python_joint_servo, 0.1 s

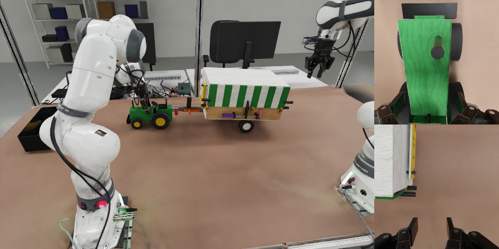R joints -16 -32 19 -135 11 106 -2, 399 -472 364, 0 0 -100, 3 -100 0, 46. L joints -33 31 24 -104 -38 130 -74, 628 360 101, -2 -25 -97, 100 -4 -2, 80. Camera -546 287 723, 84 -11 -53, -13 -99 1
right.servo_j([-0.283, -0.560, 0.331, -2.354, 0.187, 1.844, -0.034])
right.gripper.move(0.046)
left.servo_j([-0.581, 0.548, 0.427, -1.817, -0.656, 2.267, -1.284])
left.gripper.move(0.080)

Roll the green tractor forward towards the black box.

left.servo_j([-0.583, 0.533, 0.424, -1.835, -0.662, 2.276, -1.276])
left.gripper.move(0.081)
